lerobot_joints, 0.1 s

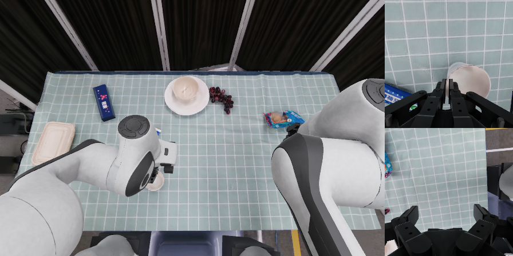R joints 0 -41 0 -154 -1 111 46, 319 -258 304, -3 0 -100, -100 3 3, 85. L joints -12 -14 -11 -165 -9 144 30, 295 128 111, -12 0 -99, -99 -2 12, 5. Camera 170 -6 873, 36 2 -93, 7 -100 1
{"right_j1.pos": -0.5, "right_j2.pos": -41.4, "right_j3.pos": -0.4, "right_j4.pos": -154.3, "right_j5.pos": -0.7, "right_j6.pos": 111.4, "right_j7.pos": 46.1, "right_grip.pos": 100, "left_j1.pos": -11.5, "left_j2.pos": -14.4, "left_j3.pos": -10.9, "left_j4.pos": -165.2, "left_j5.pos": -9.1, "left_j6.pos": 144.4, "left_j7.pos": 29.5, "left_grip.pos": 5}

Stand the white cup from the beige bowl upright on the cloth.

{"right_j1.pos": -0.5, "right_j2.pos": -41.4, "right_j3.pos": -0.4, "right_j4.pos": -154.3, "right_j5.pos": -0.7, "right_j6.pos": 111.4, "right_j7.pos": 46.1, "right_grip.pos": 100, "left_j1.pos": -12.4, "left_j2.pos": -13.5, "left_j3.pos": -11.2, "left_j4.pos": -168.2, "left_j5.pos": -10.2, "left_j6.pos": 149.2, "left_j7.pos": 29.9, "left_grip.pos": 0}
